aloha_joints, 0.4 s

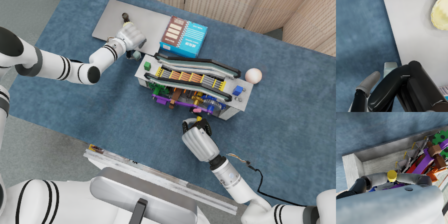R joints 33 -102 -14 -79 -108 83 -87, 293 -61 118, 78 13 -61, 8 95 31, 13, tips 3 101 116, -8 117 143, -14 81 85, -30 80 74, -46 82 66. L joints -57 -87 -1 -70 32 42 46, 508 261 43, -3 -10 -99, 96 -28 0, 46, tips 10 91 129, 27 131 147, 22 86 74, 40 82 70, 57 84 62. Camera 138 -5 751, 24 8 -97, 33 -94 1
[-0.996, -1.518, -0.020, -1.224, 0.551, 0.729, 0.802, 0.48, 0.010, 0.091, 0.129, 0.027, 0.131, 0.147, 0.022, 0.086, 0.074, 0.040, 0.082, 0.070, 0.057, 0.084, 0.062, 0.580, -1.779, -0.246, -1.383, -1.878, 1.441, -1.514, 0.14, 0.003, 0.101, 0.116, -0.008, 0.117, 0.143, -0.014, 0.081, 0.085, -0.030, 0.080, 0.074, -0.046, 0.082, 0.066]

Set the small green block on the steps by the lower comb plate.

[-0.979, -1.565, -0.019, -1.166, 0.585, 0.723, 0.782, 0.45, 0.010, 0.091, 0.129, 0.027, 0.131, 0.147, 0.022, 0.086, 0.074, 0.040, 0.082, 0.070, 0.057, 0.084, 0.062, 0.580, -1.779, -0.246, -1.383, -1.878, 1.441, -1.514, 0.00, 0.003, 0.101, 0.117, -0.008, 0.116, 0.143, -0.014, 0.081, 0.085, -0.030, 0.080, 0.074, -0.046, 0.082, 0.067]
